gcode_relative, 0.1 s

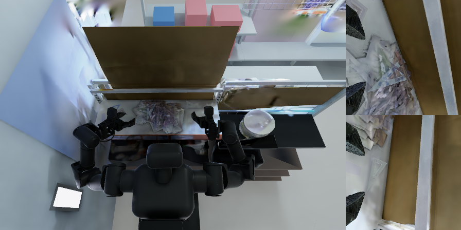R 469 -220 114, 83 16 -53, 17 -98 -2, 66. L 450 242 92, 70 -44 -56, -50 -86 5, 76. Camera -134 -42 1161, 48 0 -88, 0 -100 0

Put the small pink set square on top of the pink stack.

T1 G91 G1 X3.7 Y11.7 Z-1.3 A-0.1 B1.3 C-1.5 S57.9
T2 G91 G1 X8.1 Y-9.0 Z-1.6 A0.6 B1.7 C-1.4 S68.2
